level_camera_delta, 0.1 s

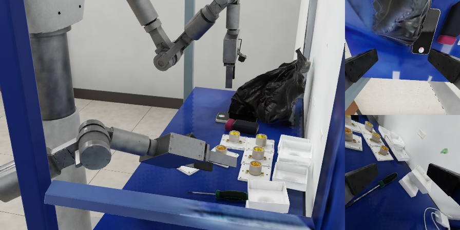R 112 491 806, 89 39 25, 44 -56 -70, 94. L 215 478 1382, 2 100 0, -23 1 -97, 94. Camera 604, 0 41 91, 100 0 0

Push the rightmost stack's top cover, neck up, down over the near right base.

R569479443517533513500 L498501501
